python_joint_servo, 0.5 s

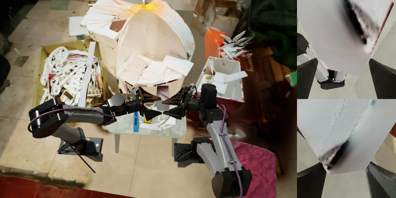R joints 8 43 34 -26 -67 75, 141 -119 682, 20 95 -23, -34 -15 -93, 62. L joints -61 82 31 52 10 -113, 148 -86 676, 32 -95 1, 36 13 92, 87. Camera -193 -49 1389, 46 1 -89, 6 -100 2
right.servo_j([0.133, 0.758, 0.602, -0.447, -1.165, 1.312])
right.gripper.move(0.062)
left.servo_j([-1.066, 1.423, 0.535, 0.901, 0.178, -1.971])
left.gripper.move(0.087)

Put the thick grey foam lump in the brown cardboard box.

right.servo_j([0.133, 0.758, 0.602, -0.449, -1.165, 1.311])
right.gripper.move(0.022)
left.servo_j([-1.066, 1.424, 0.535, 0.902, 0.177, -1.972])
left.gripper.move(0.025)
